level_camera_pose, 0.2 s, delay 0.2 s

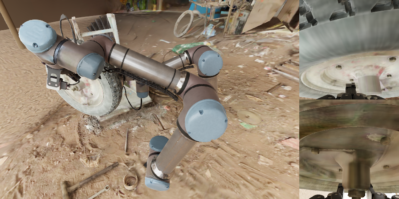R -309 358 702, -99 1 -15, 0 -100 -4, 37. L -350 289 587, -26 68 68, 73 60 -32, 1. Camera 874, 0 59 81, 100 1 0
R423589425401501485500400496037 L412572397474568568573560468001

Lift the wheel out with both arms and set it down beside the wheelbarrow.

R421608421402502480499400497000 L411591394473570566576558470000
